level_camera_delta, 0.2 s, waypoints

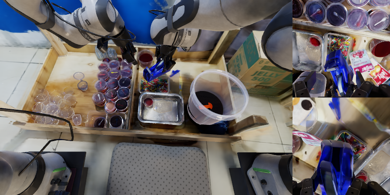R 84 669 522, -18 98 -11, 52 0 -85, 57. L -53 569 502, 39 92 -2, -10 6 99, 78. Camera 830, 0 90 45, 100 0 0

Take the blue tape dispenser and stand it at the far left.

R468486486500536499460 L501500501500501499501
